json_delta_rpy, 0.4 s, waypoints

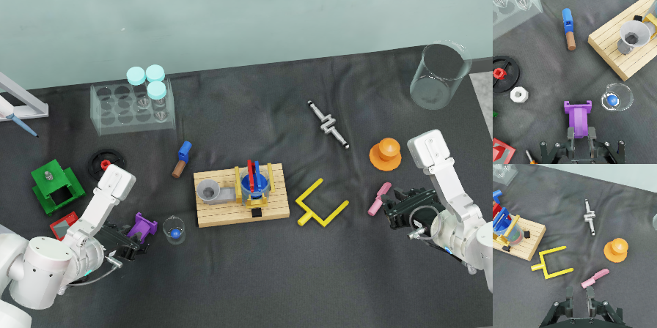R 444 -209 173, 66 26 -71, 37 -93 0, 17. L 469 234 61, 48 -34 -81, -59 -80 -1, 17. Camera 86 69 1083, 44 -5 -90, -11 -99 0

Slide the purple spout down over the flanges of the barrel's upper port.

{"right": {"position": {"x": 0.1, "y": -0.1, "z": 0.1}}, "left": {"position": {"x": -0.1, "y": 2.0, "z": -1.0}, "rotation": {"roll": 0.2, "pitch": 0.0, "yaw": 0.2}}}
